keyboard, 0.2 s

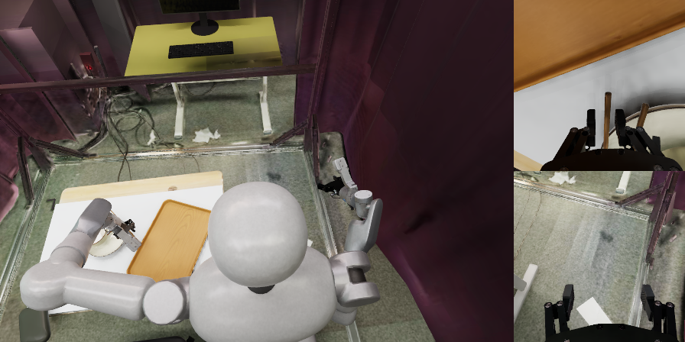R 273 1098 656, -30 60 74, 93 1 37, 69. L -572 1205 480, 3 99 15, -67 13 -73, 20. Camera 1260, -2 84 54, 100 2 0

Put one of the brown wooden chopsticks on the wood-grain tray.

L> f10 w1 x1
